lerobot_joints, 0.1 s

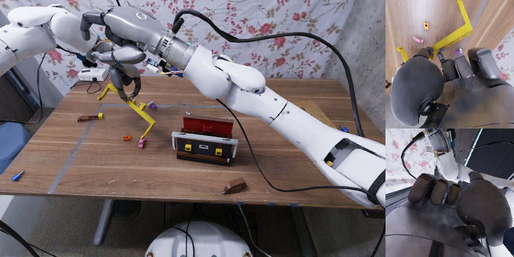R joints -17 -23 -51 -103 -39 18 -7, 462 248 432, 16 89 -43, -46 -31 -83, 25, tips -40 -143 235, -39 -177 235, -13 -138 139, 5 -143 129, 24 -149 124. L joints -8 53 59 -71 23 -36 -52, 600 263 181, -24 22 -95, 89 -34 -31, 14, tips -52 156 221, -52 178 223, -25 148 130, -6 153 123, 13 163 111. Camera 39 18 617, 69 2 -73, 1 -100 -1
{"right_j1.pos": -16.8, "right_j2.pos": -22.5, "right_j3.pos": -50.9, "right_j4.pos": -102.8, "right_j5.pos": -38.8, "right_j6.pos": 18.1, "right_j7.pos": -6.9, "right_grip.pos": 27, "right_thumb_x.pos": -39.7, "right_thumb_y.pos": -143.3, "right_thumb_z.pos": 234.9, "right_index_x.pos": -38.7, "right_index_y.pos": -177.5, "right_index_z.pos": 235.0, "right_middle_x.pos": -12.8, "right_middle_y.pos": -138.5, "right_middle_z.pos": 139.2, "right_ring_x.pos": 4.9, "right_ring_y.pos": -143.4, "right_ring_z.pos": 129.4, "right_little_x.pos": 24.0, "right_little_y.pos": -148.9, "right_little_z.pos": 124.0, "left_j1.pos": -7.8, "left_j2.pos": 52.9, "left_j3.pos": 58.9, "left_j4.pos": -71.5, "left_j5.pos": 23.1, "left_j6.pos": -36.4, "left_j7.pos": -51.6, "left_grip.pos": 14, "left_thumb_x.pos": -51.8, "left_thumb_y.pos": 156.0, "left_thumb_z.pos": 221.4, "left_index_x.pos": -52.1, "left_index_y.pos": 178.1, "left_index_z.pos": 222.5, "left_middle_x.pos": -24.8, "left_middle_y.pos": 147.6, "left_middle_z.pos": 130.0, "left_ring_x.pos": -5.9, "left_ring_y.pos": 152.6, "left_ring_z.pos": 122.5, "left_little_x.pos": 12.6, "left_little_y.pos": 163.0, "left_little_z.pos": 111.1}

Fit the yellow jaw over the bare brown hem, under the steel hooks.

{"right_j1.pos": -19.4, "right_j2.pos": -23.2, "right_j3.pos": -48.3, "right_j4.pos": -102.9, "right_j5.pos": -34.9, "right_j6.pos": 15.8, "right_j7.pos": -6.9, "right_grip.pos": 30, "right_thumb_x.pos": -39.7, "right_thumb_y.pos": -143.4, "right_thumb_z.pos": 234.8, "right_index_x.pos": -38.5, "right_index_y.pos": -177.0, "right_index_z.pos": 234.9, "right_middle_x.pos": -12.8, "right_middle_y.pos": -138.5, "right_middle_z.pos": 139.2, "right_ring_x.pos": 4.9, "right_ring_y.pos": -143.5, "right_ring_z.pos": 129.3, "right_little_x.pos": 24.0, "right_little_y.pos": -148.9, "right_little_z.pos": 124.0, "left_j1.pos": -7.8, "left_j2.pos": 52.9, "left_j3.pos": 58.9, "left_j4.pos": -71.5, "left_j5.pos": 23.1, "left_j6.pos": -36.4, "left_j7.pos": -51.6, "left_grip.pos": 0, "left_thumb_x.pos": -52.2, "left_thumb_y.pos": 155.3, "left_thumb_z.pos": 221.8, "left_index_x.pos": -52.1, "left_index_y.pos": 178.2, "left_index_z.pos": 222.6, "left_middle_x.pos": -24.8, "left_middle_y.pos": 147.6, "left_middle_z.pos": 130.0, "left_ring_x.pos": -5.9, "left_ring_y.pos": 152.6, "left_ring_z.pos": 122.5, "left_little_x.pos": 12.6, "left_little_y.pos": 163.0, "left_little_z.pos": 111.1}
